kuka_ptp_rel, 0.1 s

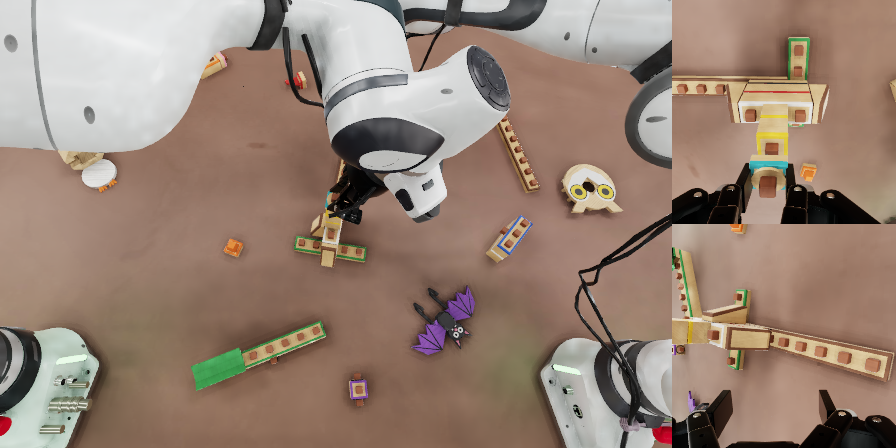R joints 15 54 29 -69 5 92 -52, 453 -74 119, -60 10 -79, 80 4 -60, 78. L joints -50 34 -25 -83 24 93 20, 286 -15 200, 6 38 -92, -99 15 0, 31. Camera 5 1 790, 37 -2 -93, 2 -100 3

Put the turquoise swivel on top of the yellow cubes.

R: GRIP(79.1)
L: PTP_REL {A1 -0.04, A2 0.30, A3 0.04, A4 -0.13, A5 0.11, A6 0.40, A7 -0.17}
L: GRIP(0.2)
